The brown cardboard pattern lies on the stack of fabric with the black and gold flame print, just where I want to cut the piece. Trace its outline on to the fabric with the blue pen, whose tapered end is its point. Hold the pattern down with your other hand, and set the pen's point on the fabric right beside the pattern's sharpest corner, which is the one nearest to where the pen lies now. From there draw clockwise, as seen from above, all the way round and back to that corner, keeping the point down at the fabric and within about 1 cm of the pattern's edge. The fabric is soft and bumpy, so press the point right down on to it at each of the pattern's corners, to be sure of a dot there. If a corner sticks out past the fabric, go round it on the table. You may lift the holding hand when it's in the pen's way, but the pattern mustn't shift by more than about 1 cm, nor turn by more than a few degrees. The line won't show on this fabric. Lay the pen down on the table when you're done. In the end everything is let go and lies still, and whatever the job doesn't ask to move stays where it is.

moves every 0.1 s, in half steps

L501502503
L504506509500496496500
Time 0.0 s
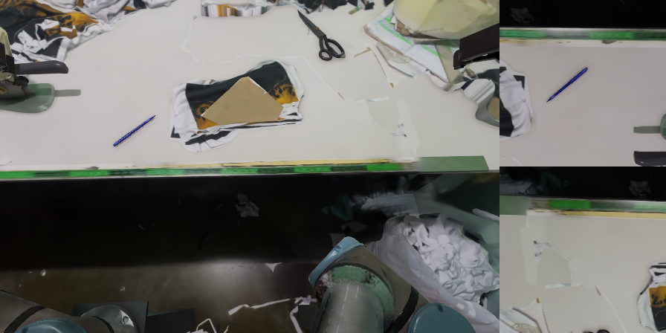C566 R588583331498587549400500497088 L412583327499588548400501497087

L509512521501490491500
L517522535499482486500
L524534551499476478500
L529546565499468474500
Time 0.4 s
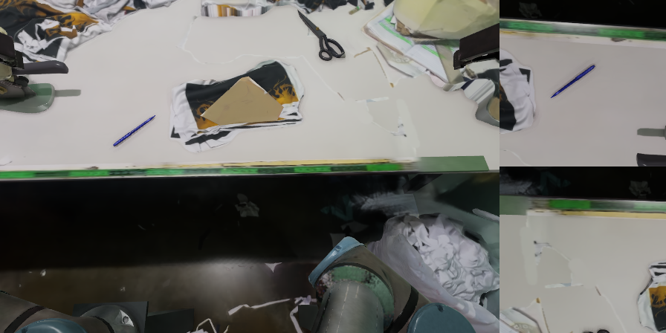C566 R588583331498587549400500497088 L413585331501588548401506491087

L534558577498462467500
L539568589497454461500
L541580597495448456500
L542592604496444451500
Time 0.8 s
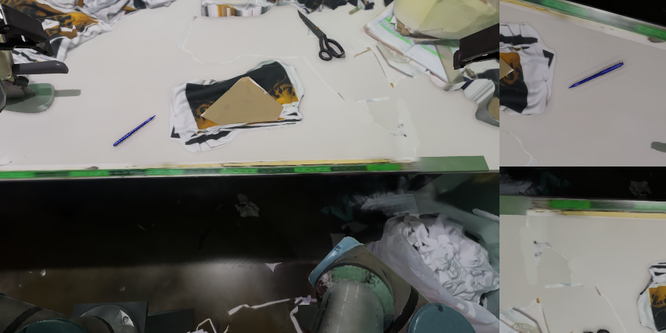C566 R588583331498587549400500497088 L418593341506588547406520474087

L542604607493438448500
L540614608492434445500
L538624607490432441500
L534632605487428437500
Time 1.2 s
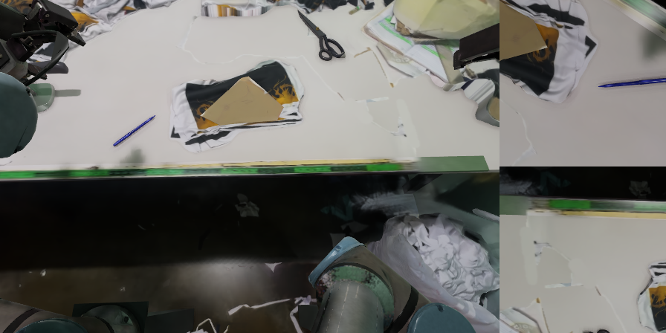C566 R588583331498587549400500497088 L423606354513587547423539450087

L531640599486426436500
L528648592483424433500
L524652583481424432500
L518656573480424431500
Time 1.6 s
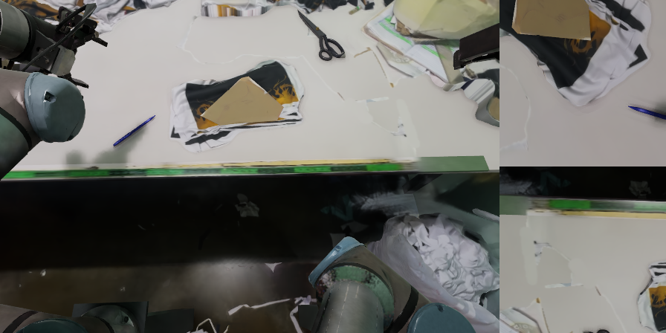C566 R588583331498587549400500497088 L426623366522585547455552427087

L515658562477424432500
L512658548477424432500
L509654537474426432500
L507650525473428434500
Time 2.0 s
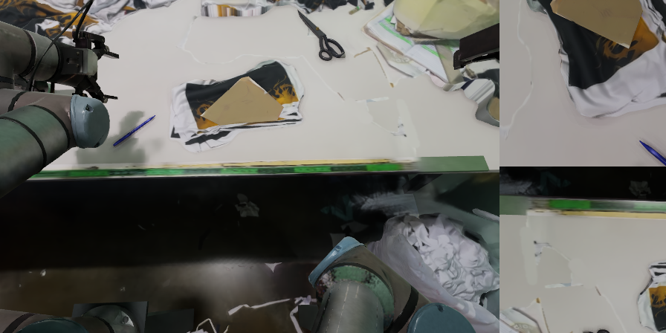C566 R588583331498587549400500497088 L428642372531582548496551414087

L504644514472432436500
L502638504472434436500
L501628494471438437500
L499620486472442440500
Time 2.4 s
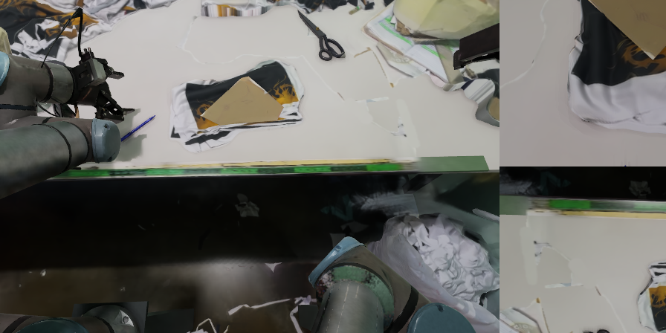C566 R588583331498587549400500497088 L428658374539578549532538413087

L500608479472446445500
L499598474474450448500
L500588472474456453500
L501576470477462459500
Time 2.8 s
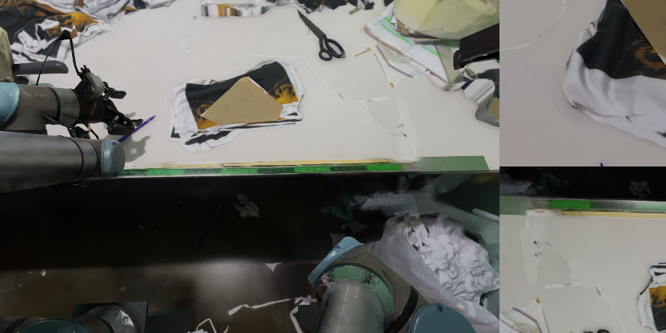C566 R588583331498587549400500497088 L428671371545574549557519420087

L500564472480466463500
L501552475483472469500
L500542479486478476500
L500530484489484482500
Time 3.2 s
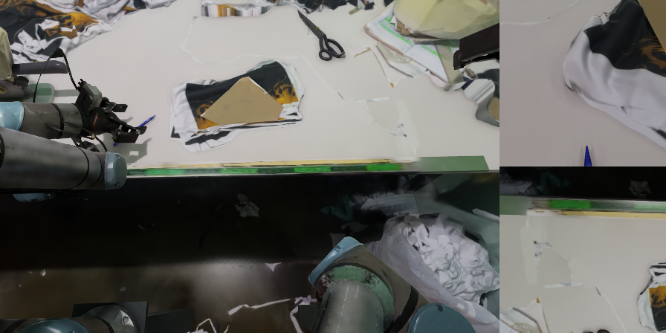C566 R588583331498587549400500497088 L428677368549572550568504427087

L500520488493490489500
L500512493497494494500
L500506496
hold
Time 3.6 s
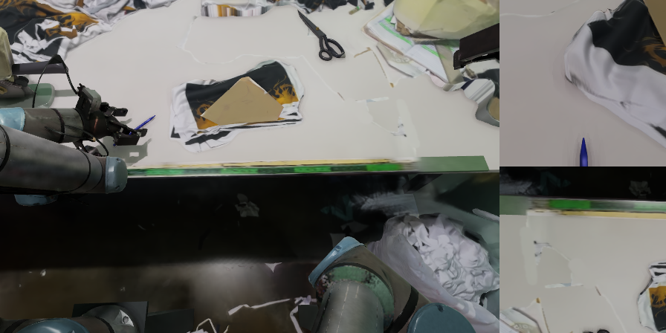C566 R588583331498587549400500497088 L428679367550571550570501429087

hold
hold
hold
hold
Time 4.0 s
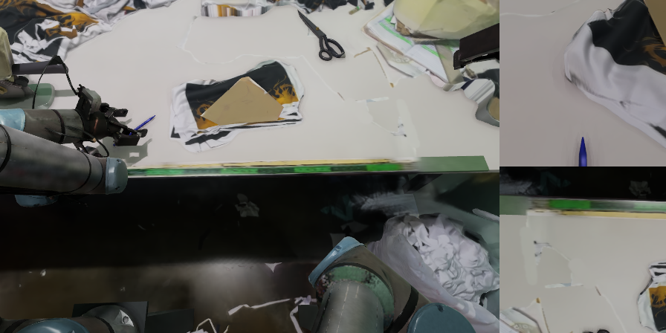C566 R588583331498587549400500497088 L428679367550571550570500429087

hold
L499502502500500500460
L497502501500500500460
L497504501500500500460
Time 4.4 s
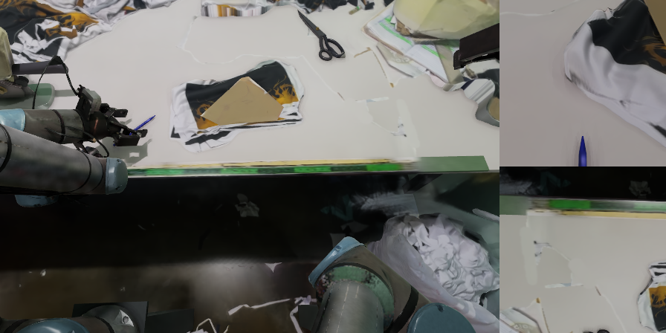C566 R588583331498587549400500497088 L428679367550571550570500429087

L496504502
L496504502500500500460
L496504502500500500470
L496504502500500500484
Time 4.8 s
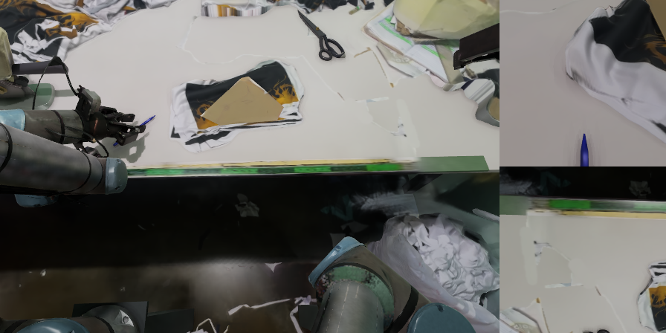C566 R588583331498587549400500497088 L427680367550571550571500429044

L496504502500500500485
L496504502500500500490
L496504502
L496504502
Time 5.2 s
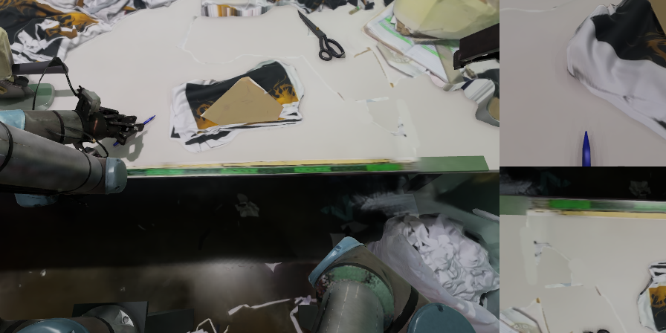C566 R588583331498587549400500497088 L427681367550571550571500429031

L496504502
L496504502
L495504501
L496504502
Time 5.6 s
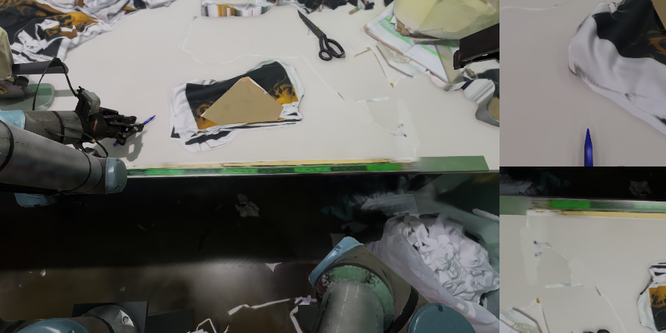C566 R588583331498587549400500497088 L426681367550571550571500429031

L496504502
L499506502
L499506502
L499506502
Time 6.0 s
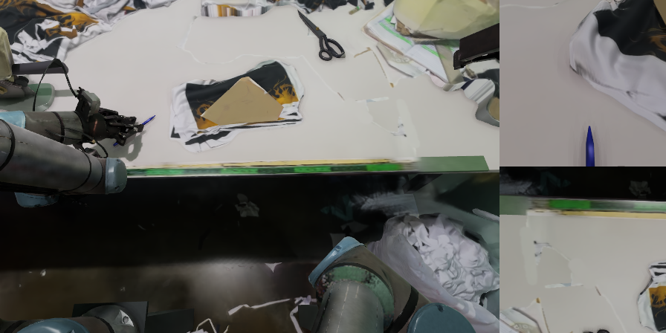C566 R588583331498587549400500497088 L426682367550571550571500429031

L499506502
L499506502
L499508502
L499508502
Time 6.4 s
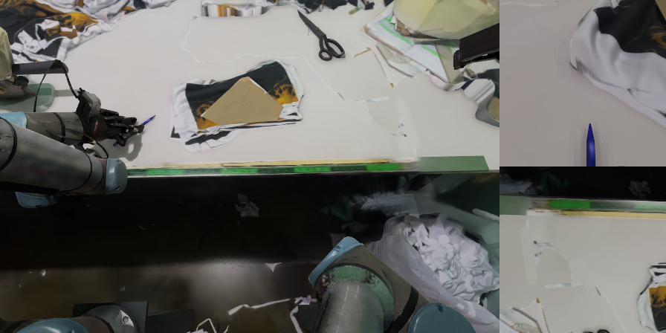C566 R588583331498587549400500497088 L426683367550571550571500429031

L500508500
L500506500
L502506501
L502504501
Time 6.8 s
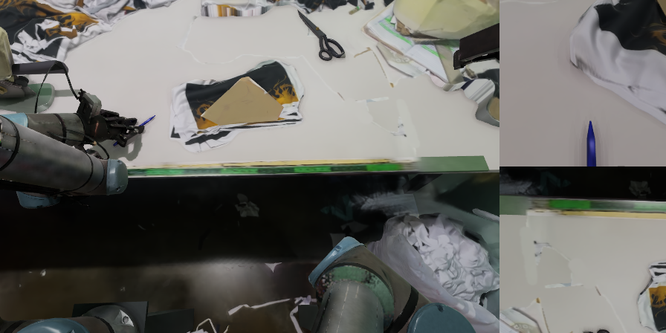C566 R588583331498587549400500497088 L426684367550571550571500429031

L502506501
L500506500
L500506500
L499506502
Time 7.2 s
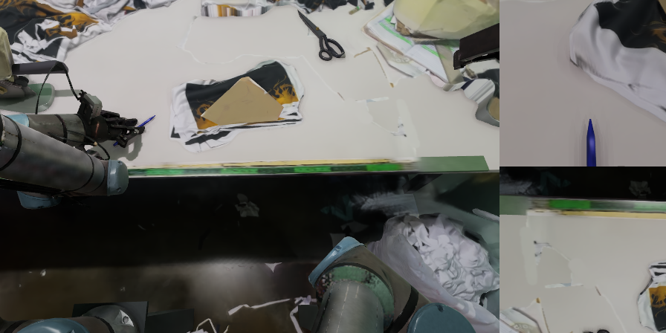C566 R588583331498587549400500497088 L426684367550571550571500429031

L499506502
L500500500
hold
L500498500
L500496500
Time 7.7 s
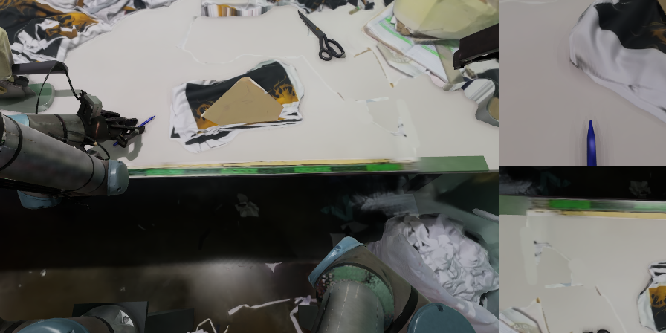C566 R588583331498587549400500497088 L426684367550570550570500429032

L500494500
L500492500
L502492501
L502494501
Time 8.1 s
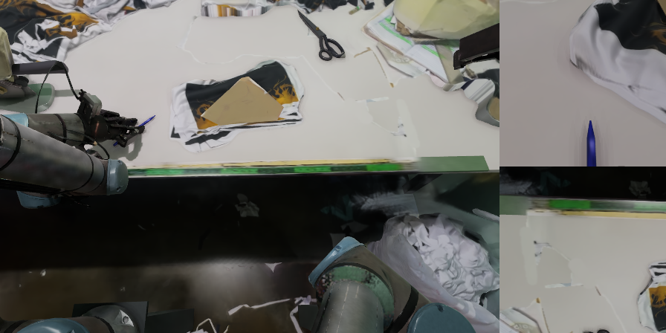C566 R588583331498587549400500497088 L426684367550571550571500429032

L502496501
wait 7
L498504499
L496508500
L496508500500500500468
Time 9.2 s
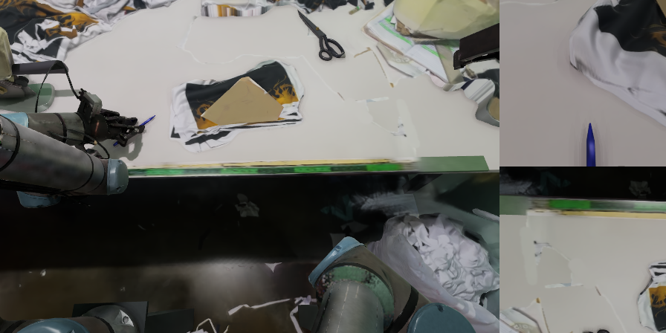C566 R588583331498587549400500497088 L426684367550571550571500429032

L496506500500500500468
L498504499500500500468
hold
L500502500501500498478
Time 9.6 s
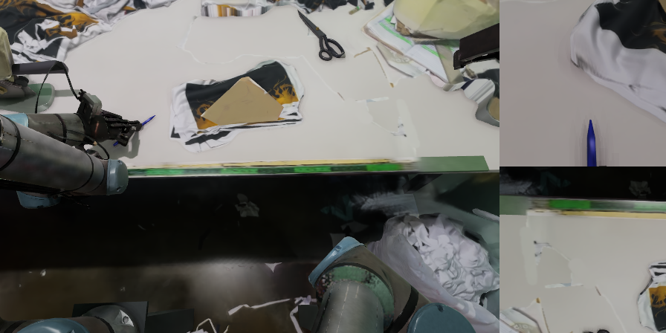C566 R588583331498587549400500497088 L426684367550571550571500429007

L500502500501500498492
L500502500501500498492
L500502500500500500492
hold
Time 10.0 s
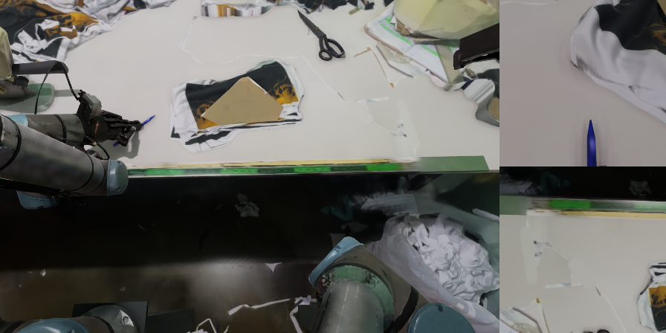C566 R588583331498587549400500497088 L426684367550570550571500429007

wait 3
L500492500
L500482500
L503472499506508506492
L506460501512518511492
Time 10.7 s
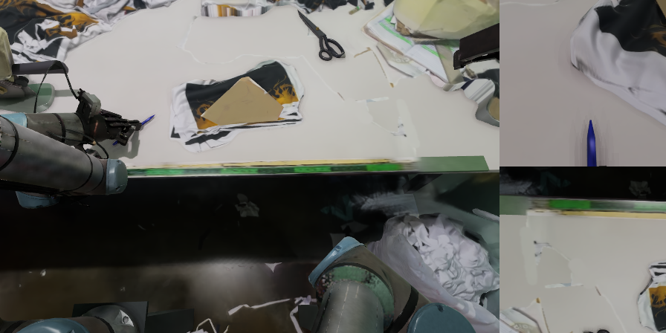C566 R588583331498587549400500497088 L426683367550570550570501429007

L509458501514524515492
L515456502519530520492
L519456504520532521492
L520458505520532521492
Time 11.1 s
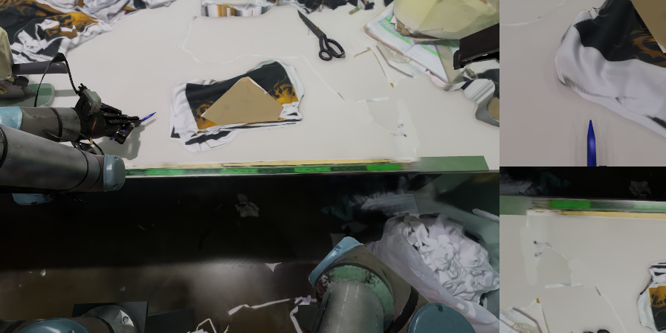C566 R588583331498587549400500497088 L427678367551571549561511422007

L525460505520534521492
L529460505522534522492
L529464505520532521492
L531464506522534522492
